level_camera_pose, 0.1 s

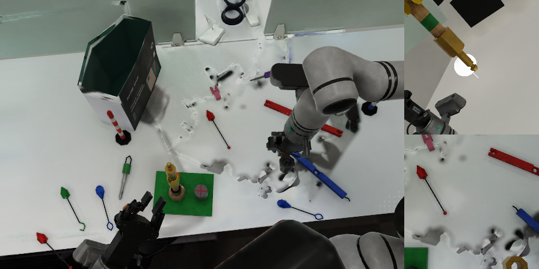R 181 780 260, 0 100 3, 100 0 -2, 12. L -90 676 126, 54 -40 74, -74 -65 19, 25. Camera 1017, 0 93 36, 100 0 0
R545695315500600503600500498012 L477669281554460574426435519025

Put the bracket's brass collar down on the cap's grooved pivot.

R539691314497600502599503514000 L478669281554459574426435519026
